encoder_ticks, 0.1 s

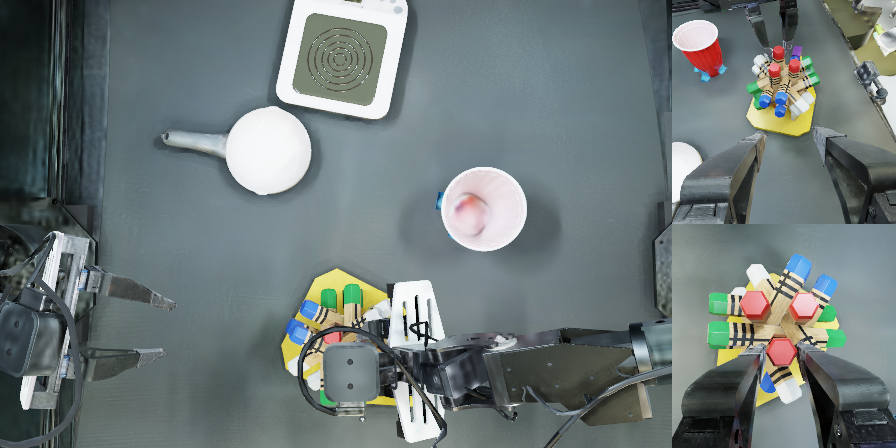R joints 11 4 17 -8 34 14, -84 2 150, -3 56 -83, 100 6 0, 22. L joints -12 -53 53 4 32 -5, -52 200 257, -16 -83 -53, -98 19 0, 35. Camera 7 -5 863, 7 6 -100, 0 -100 -6
2176,2094,2247,1956,2437,2212,22,1909,1444,2654,2091,2409,1994,35

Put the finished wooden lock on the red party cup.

2176,2072,2237,1957,2450,2206,0,1909,1444,2654,2091,2409,1994,36
